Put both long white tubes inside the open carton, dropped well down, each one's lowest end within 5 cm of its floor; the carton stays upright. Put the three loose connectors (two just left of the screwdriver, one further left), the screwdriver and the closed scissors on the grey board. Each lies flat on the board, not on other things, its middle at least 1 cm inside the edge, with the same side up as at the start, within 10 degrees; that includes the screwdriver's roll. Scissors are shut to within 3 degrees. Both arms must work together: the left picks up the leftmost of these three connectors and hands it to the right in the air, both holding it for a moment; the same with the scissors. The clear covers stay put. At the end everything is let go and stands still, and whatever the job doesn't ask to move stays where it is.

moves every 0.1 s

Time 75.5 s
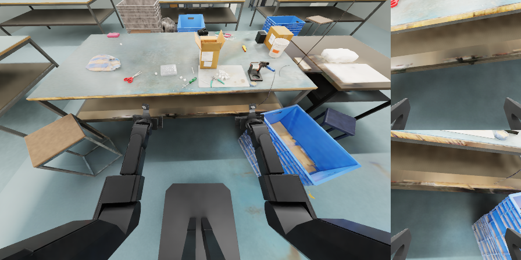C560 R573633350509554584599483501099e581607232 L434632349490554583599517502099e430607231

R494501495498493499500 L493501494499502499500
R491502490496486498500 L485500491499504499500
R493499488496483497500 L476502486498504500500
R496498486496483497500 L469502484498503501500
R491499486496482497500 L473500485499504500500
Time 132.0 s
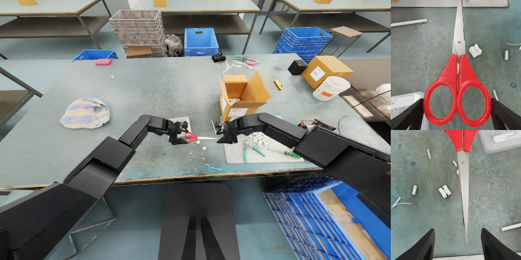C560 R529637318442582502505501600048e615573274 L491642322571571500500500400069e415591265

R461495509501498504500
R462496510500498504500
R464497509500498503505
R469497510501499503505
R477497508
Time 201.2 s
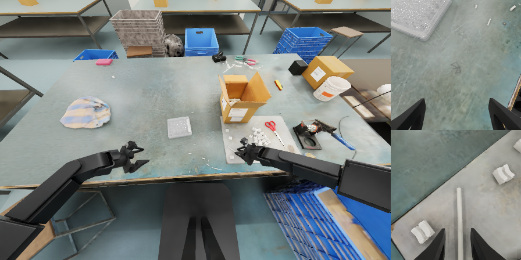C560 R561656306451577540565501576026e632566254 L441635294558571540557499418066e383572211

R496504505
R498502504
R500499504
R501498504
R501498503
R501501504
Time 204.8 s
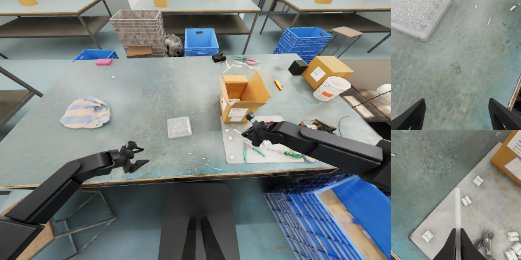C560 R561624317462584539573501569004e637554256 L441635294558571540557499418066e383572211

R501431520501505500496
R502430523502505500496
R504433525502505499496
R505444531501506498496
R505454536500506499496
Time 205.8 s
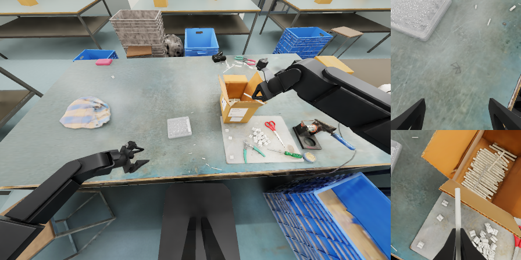C560 R566589347477590538586500550004e632547272 L441635294558571540557499418066e383572211

R510496539498507499496
R510497539498507499496
R511497538497507499496
R511498538497508499496
R511498538497508498496
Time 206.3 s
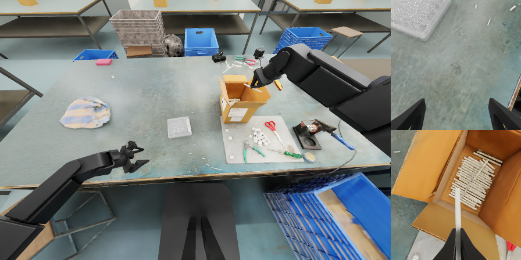C560 R569589364483592535591501541004e624547284 L441635294558571540557499418066e383572211

R511504537497508498496
R510508536497509498496
R511518529496510498496
R510525524495510499496e481497519
R508531515495509499496e484501514
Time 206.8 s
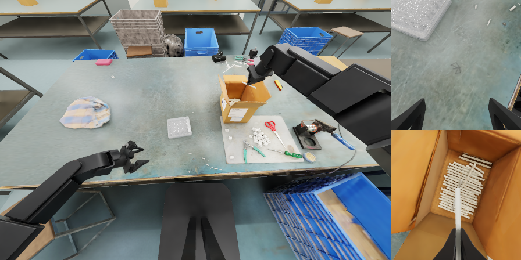C560 R571598378491595530596500529004e614547294 L441635294558571540557499418066e383572211

R507532508495509499496
R504534503496508500496
R503537500496507500496
R504542496495506499496
R504542497495507499496
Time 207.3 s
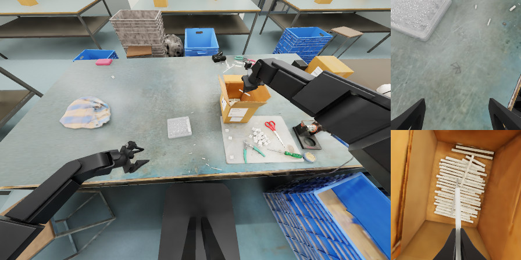C560 R572611380494596526598500519004e607550297 L441635294558571540557499418066e383572211

R504539498496507499496
R503539498495507499496
R504526496496505500496
R505524497497504500496
R505523499498504500496
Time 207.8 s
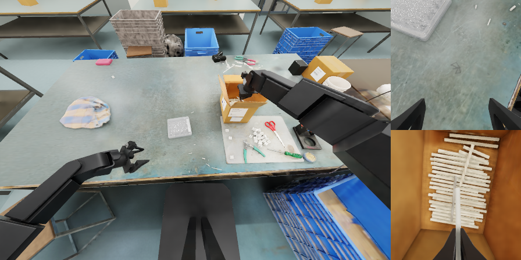C560 R572625380497598522599500511004e600555300 L441635294558571540557499418066e383572211

R504526497497505500496
R500518496498503500496
R502515496498503500496
R504513498498503500496
R502514498498503500496
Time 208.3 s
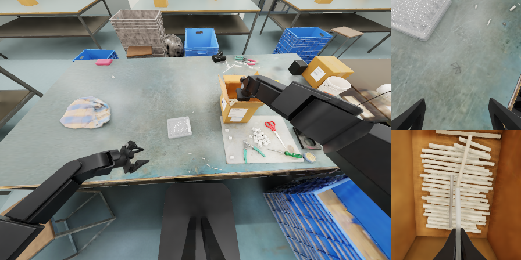C560 R573633380500598518600499506004e595558301 L441635294558571540557499418066e383572211

R501512498
R501511497499502501496
R503511497498503501496
R503512497498503501496
R501511498
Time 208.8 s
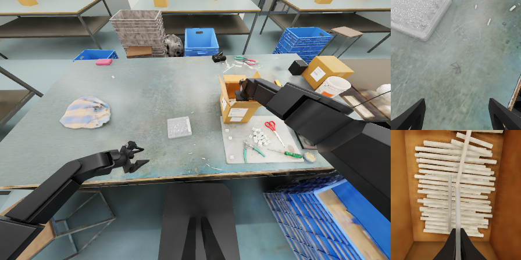C560 R573637380501599517600499504004e592558302 L441635294558571540557499418066e383572211

R501507498
R501504497
R501503497
R501503497
R500502498
R501502498
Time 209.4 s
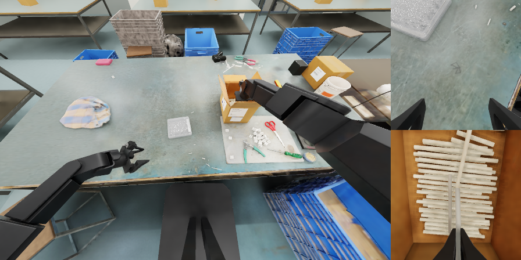C560 R573638380501599517600499503004e591559303 L441635294558571540557499418066e383572211

R501502498
hold
hold
hold
hold
R500499501500500500520
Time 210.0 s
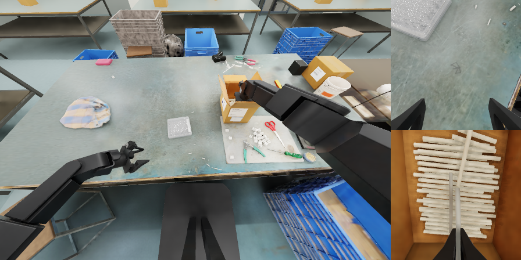C560 R573639379500599516600500503006e591559302 L441635294558571540557499418066e383572211

R500499501500500500520
R500499500500500500517
hold
hold
hold
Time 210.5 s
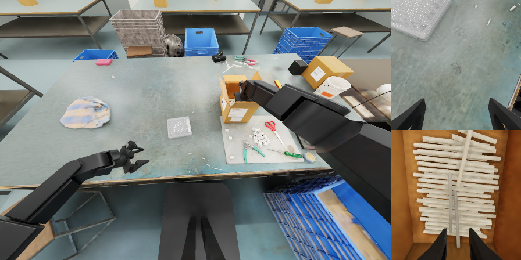C560 R573639379500599516600500503023e591559302 L441635294558571540557499418066e383572211

hold
R500476501
R500452501
R500436504503499500500
R498429508504498500500
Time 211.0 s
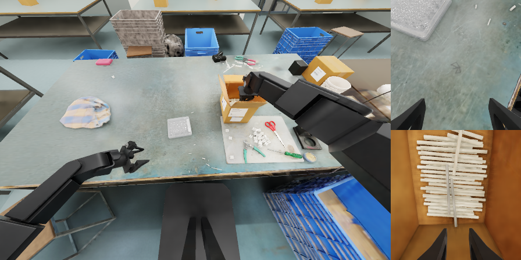C560 R574628377501599513600499500023e598556300 L441635294558571540557499418066e383572211

R493429505504497501500
R494433501503497500500
R497439488507498500517
R497443477511499500517
R495451462512497499530
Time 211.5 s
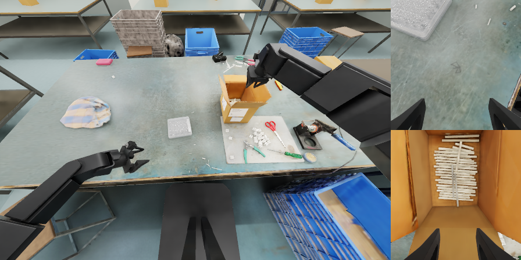C560 R574595372500598522600500499042e612546295 L441635294558571540557499418066e383572211

R491459454512496500522e538485472
R489480467507495500513e522489483
R493493485502494498500
R495499500
R496499501
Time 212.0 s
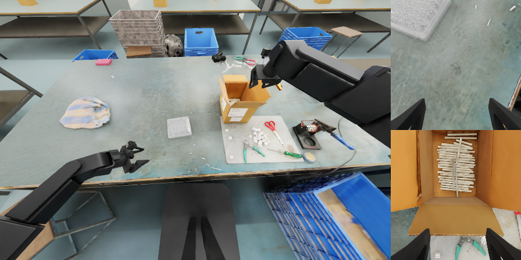C560 R573588361499596529600500502058e621543288 L441635294558571540557499418066e383572211

R496499502
R496499502
R497498502
R498498501
hold
hold
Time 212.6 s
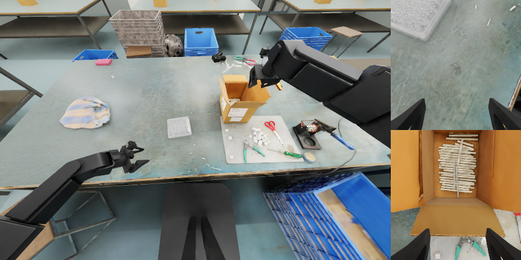C560 R572588361500596529600500503058e621543289 L441635294558571540557499418066e383572211

hold
hold
hold
hold
hold
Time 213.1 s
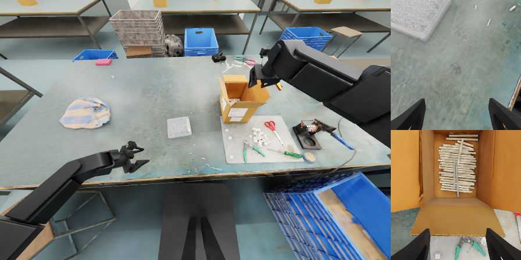C560 R572588361500596530600499503058e621543289 L441635294558571540557499418066e383572211

hold
hold
hold
hold
hold
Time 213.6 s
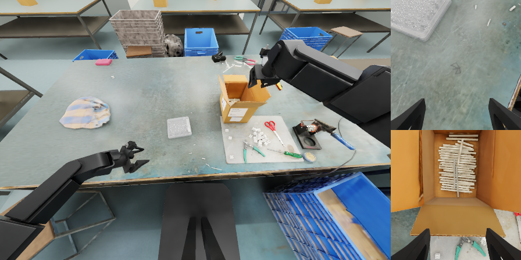C560 R572588361500596530600499503058e621543289 L441635294558571540557499418066e383572211

done
